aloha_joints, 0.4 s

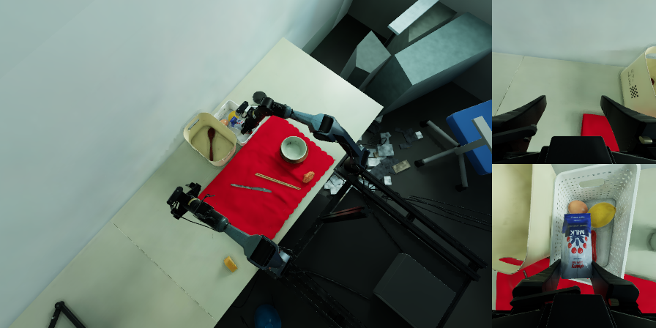R joints 18 138 -126 13 66 12, 516 -89 116, 25 30 -92, 8 -95 -29, 47. L joints 7 109 -84 0 31 0, 505 363 202, 66 9 -74, 13 -99 -1, 100. Camera 195 311 1376, 16 -20 -97, -77 -64 1
[0.129, 1.894, -1.464, 0.000, 0.542, -0.003, 1.00, 0.316, 2.404, -2.207, 0.228, 1.155, 0.216, 0.47]

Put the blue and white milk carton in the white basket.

[0.129, 1.894, -1.464, 0.000, 0.542, -0.003, 1.00, 0.328, 2.482, -2.232, 0.223, 1.121, 0.222, 0.04]
